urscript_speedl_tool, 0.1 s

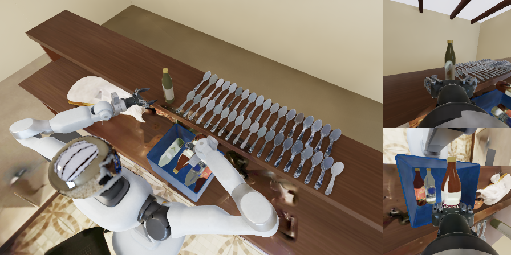R 2 1072 480, -23 89 39, -74 -42 53, 69. L -224 923 782, 82 17 54, 55 0 -83, 101. Camera 1373, 0 86 51, 100 0 0

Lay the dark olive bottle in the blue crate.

speedl(in_tool([-0.003, 0.012, 0.161, -0.01, -0.03, -0.01]), a=5) # right
rq_move(183) # right
speedl(in_tool([0.004, 0.003, 0.115, 0.00, 0.00, 0.00]), a=5) # left
rq_move(0) # left
